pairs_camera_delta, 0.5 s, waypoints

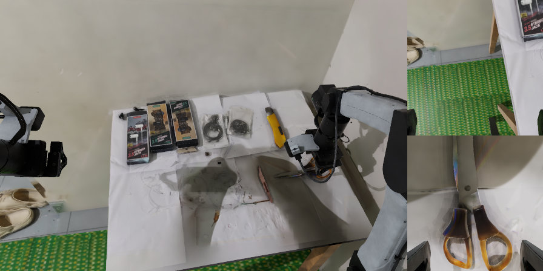R 325 76 822, 0 65 76, -15 -75 64, 72. L -347 53 588, -4 15 99, 100 2 4, 97. Camera 742, 0 -62 -79

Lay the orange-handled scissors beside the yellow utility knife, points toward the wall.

R: position x=+4 y=-1 z=-6 rotation rx=+2.1 ry=+0.1 rz=+0.2 grip=+1 | L: position x=+0 y=+0 z=+0 rotation rx=+0.0 ry=-0.1 rz=+0.0 grip=+1
